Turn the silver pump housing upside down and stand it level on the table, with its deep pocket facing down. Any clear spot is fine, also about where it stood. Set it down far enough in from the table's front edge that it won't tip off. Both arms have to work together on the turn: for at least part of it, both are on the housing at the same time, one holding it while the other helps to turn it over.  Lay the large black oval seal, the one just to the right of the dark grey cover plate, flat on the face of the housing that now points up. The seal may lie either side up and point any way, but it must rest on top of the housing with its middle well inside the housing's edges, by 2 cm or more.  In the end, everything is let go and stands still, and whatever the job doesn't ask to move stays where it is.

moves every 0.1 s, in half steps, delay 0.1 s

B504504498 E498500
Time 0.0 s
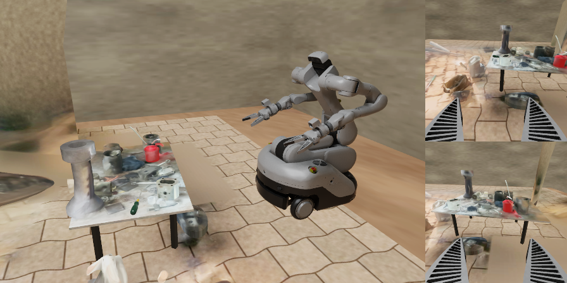C520 R559663786413535465461497592119e716616830 L610666667414538466462499593119e761611728 E500533

B507507497
B511510496
B514513496
B516514496
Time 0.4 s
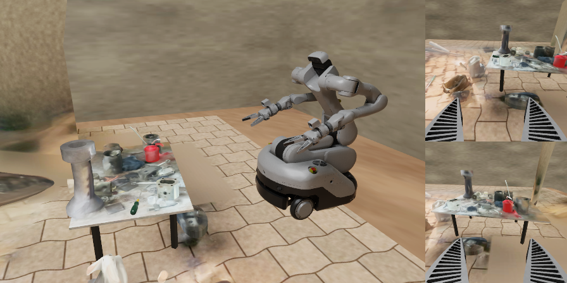C520 R558663785413535465462497592119e716616828 L609666666414538466463499593119e760611726 E500533

B516515496
B516515495
B516515495
B517515495
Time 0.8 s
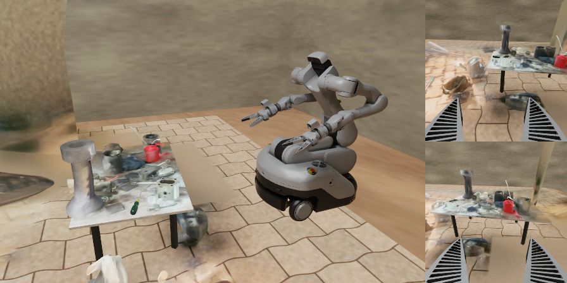C520 R557663782413535466463497593119e715616824 L607666663414538467464499593119e758611721 E500533

B517515495
B517515495
B517515496
B517515496
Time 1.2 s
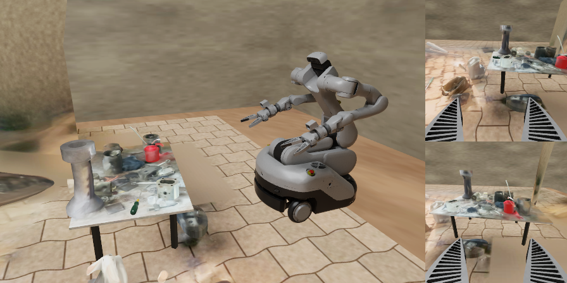C520 R555663779412535467463497593119e713616819 L604666659413538468465499593119e755611716 E500533

B516515495
B516515495
B516515495
B516515495
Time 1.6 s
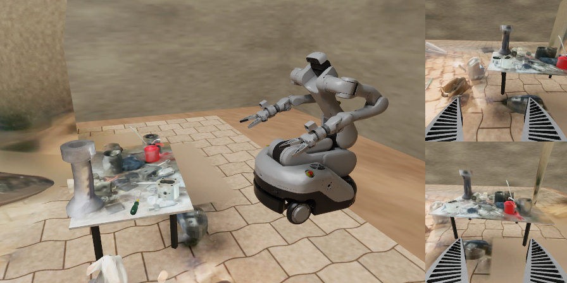C520 R553663775412535467464497593119e712616814 L601666655413538468465499594119e753611711 E500533

B517515496
B517515496
B517515495
B517515495
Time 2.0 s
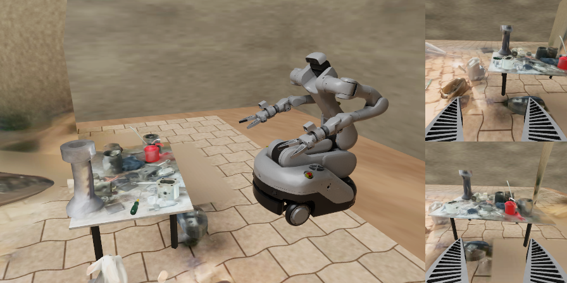C520 R551663772412535468465497594119e710616809 L598666651413538469466499594119e751611705 E500533

B516515495
B516515495
B516515496
B516515495
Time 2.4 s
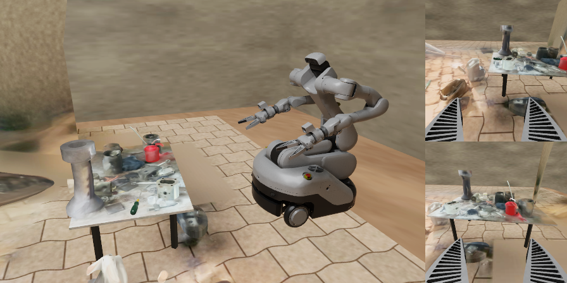C520 R549663769412535469466497594119e709616804 L595666647412538470467499594119e748611700 E500533

B517515496
B517515496
B517515495
B517515495
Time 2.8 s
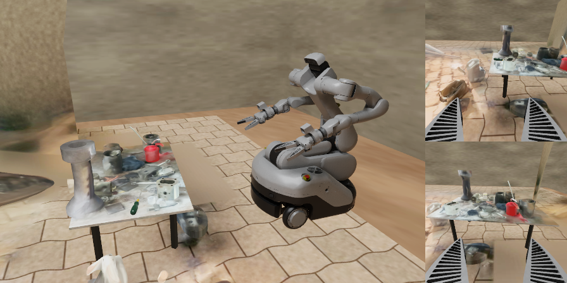C520 R547663765411535470467497594119e707616799 L592666643412538471468499595119e745611695 E500533

B516515495
B516515496
B516515496
B516515495
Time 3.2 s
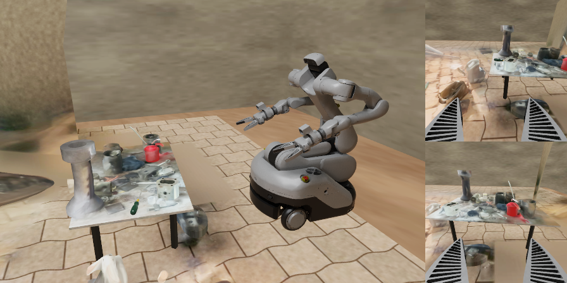C520 R545663762411535471468497595119e705616795 L588666640412538472469499595119e743611690 E500533

B517515495
B517515495
B517515495
B517515496
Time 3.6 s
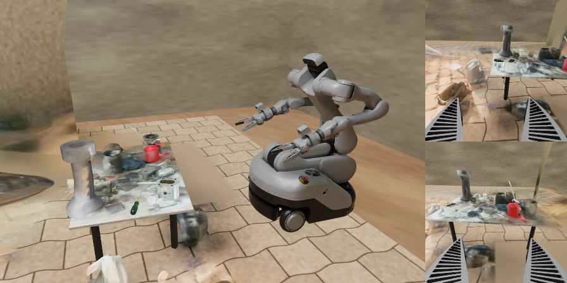C520 R543663759411535471469497595119e704616790 L585666636412538472470499595119e740611685 E500533

B516515496
B516515495
B516515495
B516515495
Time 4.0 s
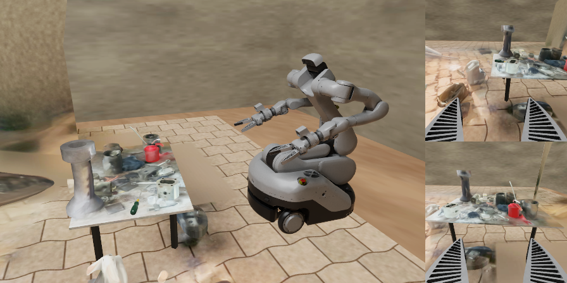C520 R541663755411535472469497595119e702616785 L582666632411538473470499596119e737611680 E500533

B516515495
B517515496
B517515496
B517516496
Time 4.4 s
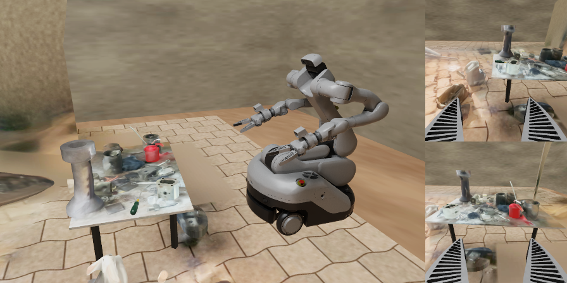C520 R539663752410535473470497595119e700616780 L579666629411538474471499596119e734611675 E500533

B517516495
B516516495
B516515495
B516515495
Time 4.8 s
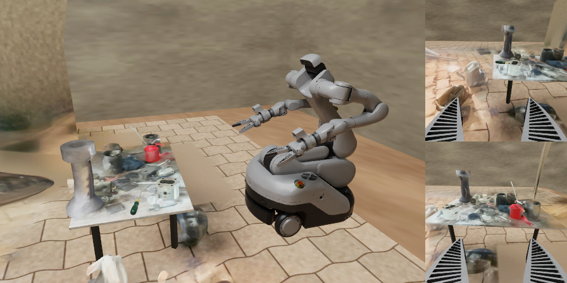C520 R537663748410535474471497596119e698616775 L576666625411538475472499596119e732611669 E500533

B516515496
B516515496
B517515495
B517515495
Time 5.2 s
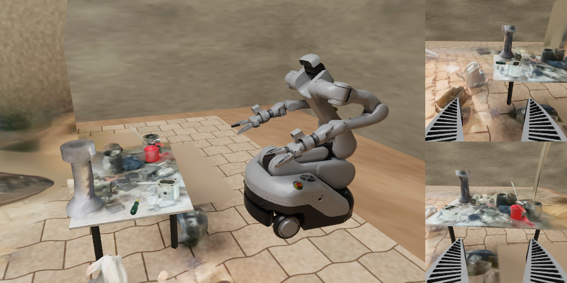C520 R535663745410535475472497596119e696616771 L572666621411538476473499596119e729611664 E500533

B517515495
B517515495
B516515496
B516515496
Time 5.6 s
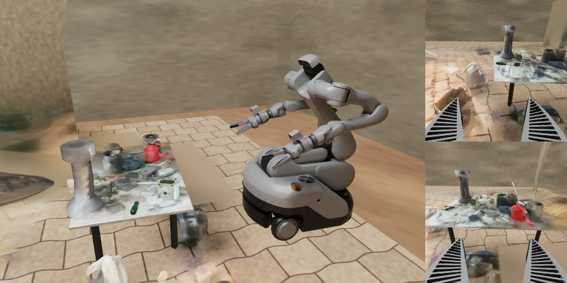C520 R532663742410535476473497596119e694616766 L569666618411538476474499597119e726611659 E500533

B516515495
B516515495
B516515495
B517515495
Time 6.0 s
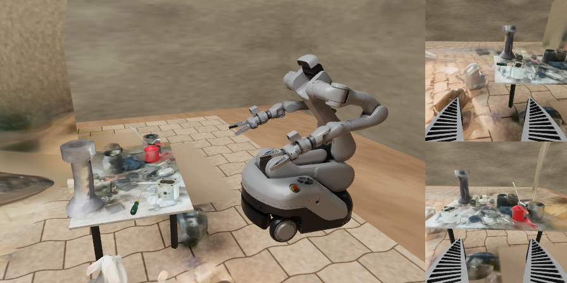C520 R530663739409535476474497596119e692616761 L566666614410538477475499597119e723611654 E500533

B517515496
B517516496
B517516496
B516516495
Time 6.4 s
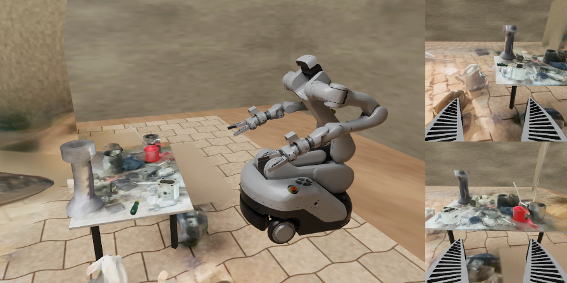C520 R528663736409535477475497597119e690616757 L562666611410538478476499597119e720611650 E500533

B516515495
B516515495
B516515495
B516515495
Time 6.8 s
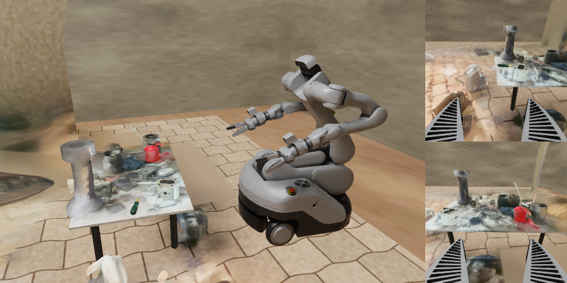C520 R526663732409535478475497597119e688616752 L559666607410538479477499597119e717611645 E500533

B516515495
B516515496
B517515496
B517515496
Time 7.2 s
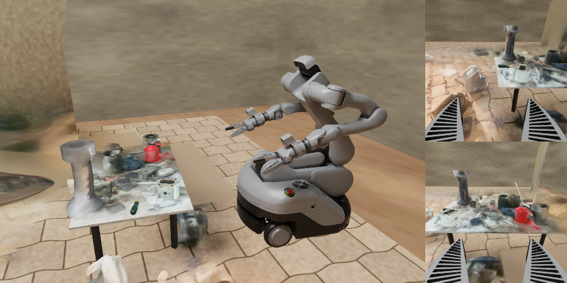C520 R523663729409535479476497597119e686616747 L555666604410538480478499597119e714611640 E500533

B517515495
B517516495
B516516495
B516516495
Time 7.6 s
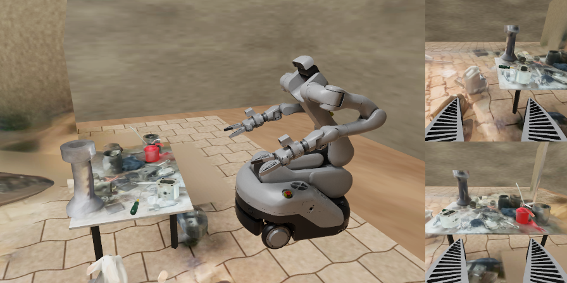C520 R521663726409535480477497597119e684616743 L552666600410538481478499598119e710611635 E500533

B516515495
B516515496
B516515496
B516515495
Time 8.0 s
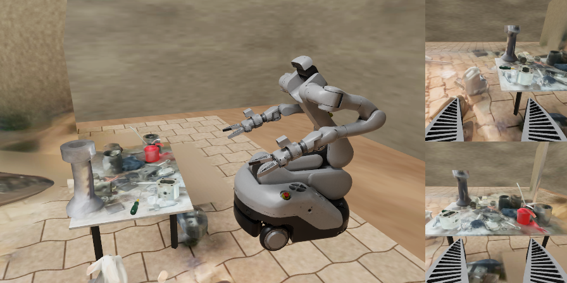C520 R519663723408535480478497598119e682616738 L548666597409538481479499598119e707611630 E500533

B517515495
B517515495
B517515495
B516515496
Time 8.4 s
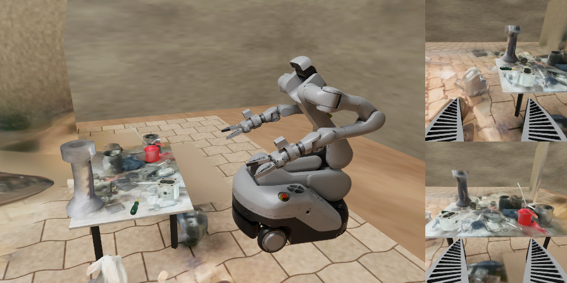C520 R516663720408535481479497598119e679616734 L545666594409538482480499598119e704611625 E500533

B516516496
B516516496
B516516495
B517515495
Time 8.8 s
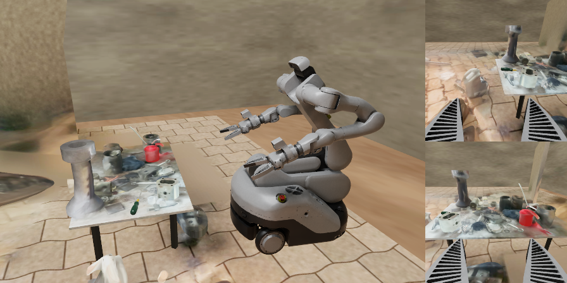C520 R514663717408535482480497598119e677616729 L541666590409538483481499598119e701611620 E500533

B517515495
B517515495
B516515495
B516515496
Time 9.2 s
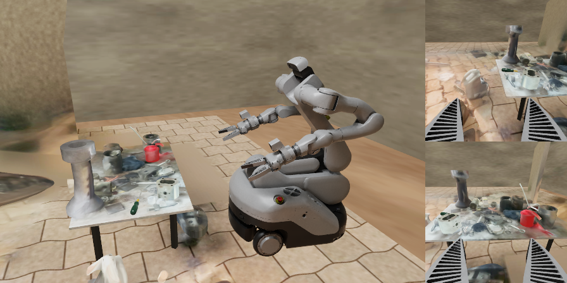C520 R511663714408535483481497598119e675616725 L538666587409538484482499598119e697611616 E500533

B516515496
B516515496
B516516495
B516516495
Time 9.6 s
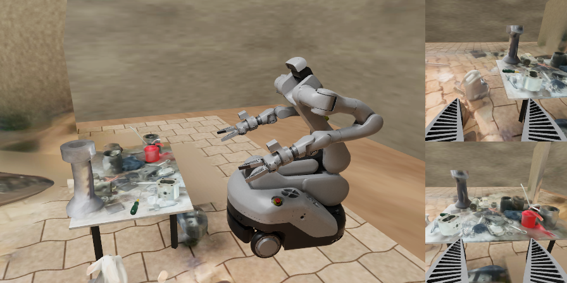C520 R509663711408535484482497598119e672616720 L534666584409538485483499599119e694611611 E500533

B516516495
B516515495
B516515495
B517515496
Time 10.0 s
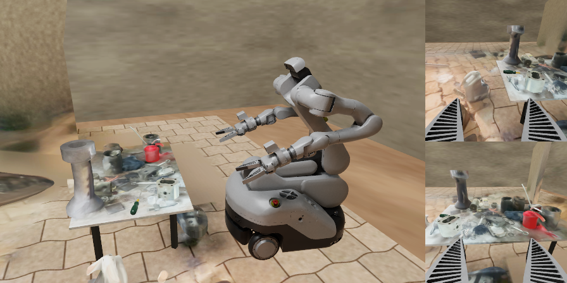C520 R507663708408535485483497598119e670616715 L531666580409538485484499599119e691611606 E500533

B517515496
B517515496
B516515495
B516516495
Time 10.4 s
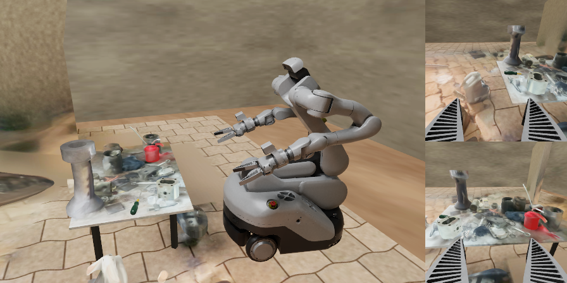C520 R504663705407535485483497599119e667616711 L527666577408538486485499599119e687611602 E500533

B516516495
B516516495
B516515495
B516515496
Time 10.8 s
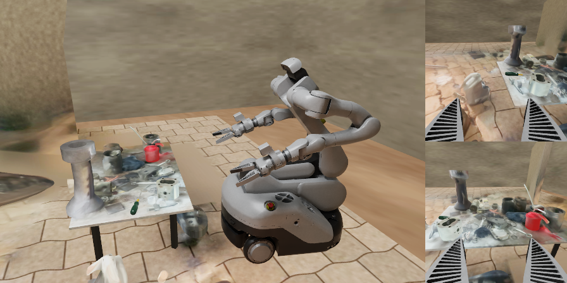C520 R501663702407535486484497599119e665616707 L523666574408538487486499599119e684611597 E500533

B516515496
B516515496
B516515495
B516515495
